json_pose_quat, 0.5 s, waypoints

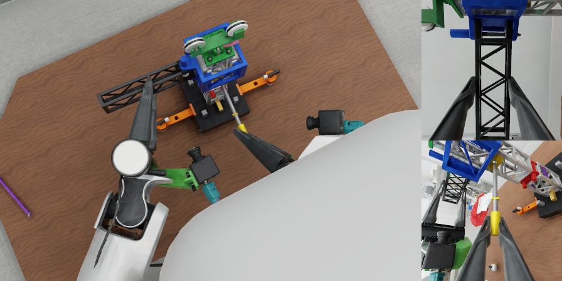R 240 -51 173, 89 38 -24, -2 -49 -87, 9. L 328 36 208, 83 -55 0, 0 1 -100, 34. Camera 151 45 817, 15 -8 -99, -45 -89 0
{"right": {"position": [0.240, -0.051, 0.173], "rotation": [0.423, -0.738, 0.274, -0.448], "gripper": 0.009}, "left": {"position": [0.328, 0.036, 0.208], "rotation": [0.338, -0.332, 0.625, -0.620], "gripper": 0.034}}

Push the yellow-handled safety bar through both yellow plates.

{"right": {"position": [0.246, -0.051, 0.173], "rotation": [0.423, -0.739, 0.273, -0.448], "gripper": 0.000}, "left": {"rotation": [0.337, -0.333, 0.625, -0.620], "gripper": 0.000}}
